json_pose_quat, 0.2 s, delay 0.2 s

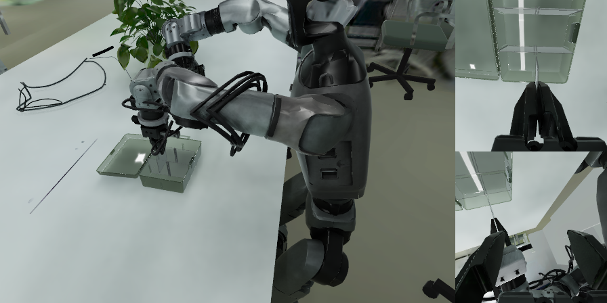R 297 -66 187, -39 63 -67, -92 -19 35, 65. L 332 51 110, 0 -5 -100, -100 -3 0, 1. Camera 48 526 563, 19 -73 -65, -97 -25 0
{"right": {"position": [0.297, -0.066, 0.187], "rotation": [0.104, -0.664, 0.629, 0.390], "gripper": 0.065}, "left": {"position": [0.332, 0.051, 0.110], "rotation": [0.018, 0.718, -0.696, 0.019], "gripper": 0.001}}

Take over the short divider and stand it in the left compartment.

{"right": {"gripper": 0.066}, "left": {"position": [0.333, 0.050, 0.107], "rotation": [0.012, 0.722, -0.692, 0.018], "gripper": 0.000}}
